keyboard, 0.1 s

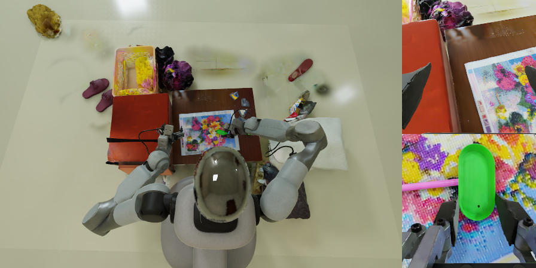R 163 1386 462, -45 88 15, 32 0 95, 36. L -155 1136 431, 13 56 82, 98 4 -18, 92. Camera 1401, 0 95 31, 100 0 0

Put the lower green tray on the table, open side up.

R> d1 r9 s1 x6
